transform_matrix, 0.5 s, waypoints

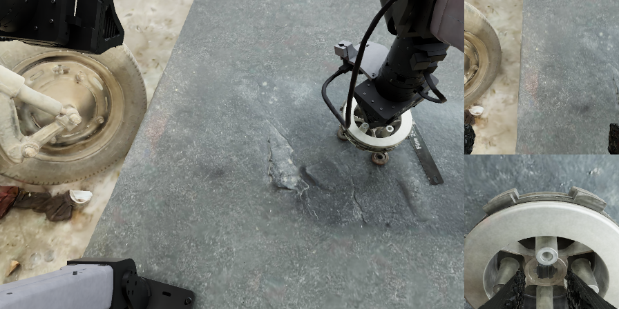R 369 -116 72, 1 0 -100, 74 -67 0, 32. L 273 263 311, 46 0 -89, 1 -100 0, 94. Camera 53 0 568, 37 20 -91, 24 -96 -11
right matrix: 0.668 0.744 0.007 0.369 0.744 -0.668 0.002 -0.116 0.006 0.004 -1.000 0.072; gripper: 0.032
left matrix: 0.886 0.007 0.464 0.273 0.005 -1.000 0.005 0.263 0.464 -0.002 -0.886 0.311; gripper: 0.094

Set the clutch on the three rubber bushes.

right matrix: 0.663 0.748 -0.010 0.364 0.748 -0.664 -0.002 -0.117 -0.008 -0.006 -1.000 0.065; gripper: 0.045
